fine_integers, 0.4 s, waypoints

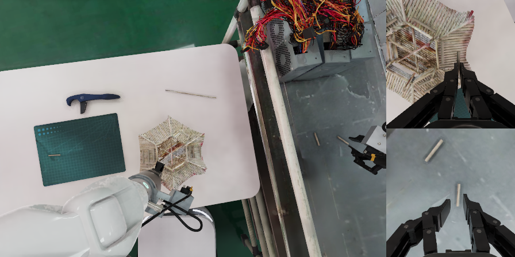R 454 -497 238, 22 9 -97, 85 -50 15, 19. L 355 61 165, -3 -6 -100, -90 44 0, 3. Camera 452 1 865, 7 -7 -100, -1 -100 7
45370,-49682,23841,26643,15485,3709,1913,35518,6113,16475,16281,-26177,601,297

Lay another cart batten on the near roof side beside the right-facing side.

46021,-50316,22185,26869,14912,3986,2014,35770,5316,15108,16217,-26297,664,0
